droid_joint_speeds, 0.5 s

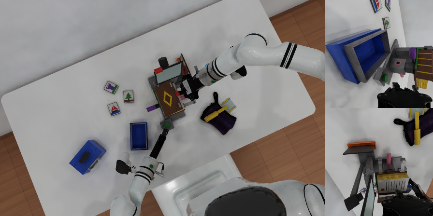R joints 66 75 -146 -69 -62 -55 -54, 385 -55 190, 3 52 -85, -100 8 1, 0. L joints -4 -94 148 88 13 2 228, 292 46 69, 51 -67 -54, 37 -40 84, 0. Camera 275 76 1087, 10 -6 -99, -44 -90 1

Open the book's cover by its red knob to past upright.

[0.78, 0.25, -0.29, 0.29, 0.01, -0.19, 0.55, 1.00, -0.51, 0.03, 0.26, 0.26, -0.36, -0.86, -0.15, 1.00]
